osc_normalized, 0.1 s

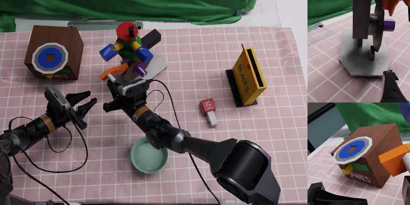R 368 120 160, 72 67 -17, 56 -72 -41, 0. L 339 190 118, 65 -72 -24, -74 -67 1, 23. Camera 10 -3 912, 37 -1 -93, 1 -100 1

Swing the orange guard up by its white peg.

[0.017, -0.018, 0.033, 0.085, 0.064, -0.010, 1.00, 0.000, 0.000, 0.000, 0.000, 0.000, 0.000, 0.51]
